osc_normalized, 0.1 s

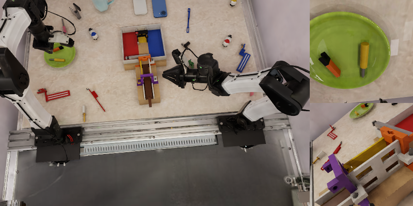R 211 -82 110, 26 92 -30, 78 -39 -48, 15. L 374 408 112, 1 14 -99, -100 7 0, 34. Camera -143 -11 912, 28 -2 -96, -8 -100 0

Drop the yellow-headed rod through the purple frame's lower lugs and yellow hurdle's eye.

[0.000, 0.000, 0.000, 0.000, 0.000, 0.000, 0.69, -0.004, 0.009, -0.003, 0.000, 0.008, -0.008, 0.26]
